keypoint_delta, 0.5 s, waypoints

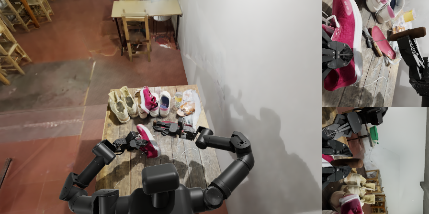R -60 1074 599, -95 9 29, 30 14 94, 24. L -127 1181 516, 72 60 35, 44 0 -90, 0. Camera 1292, -2 82 57, 100 2 0

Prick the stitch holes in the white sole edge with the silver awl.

R595493389549608548547608495 L501496501499503499499503499
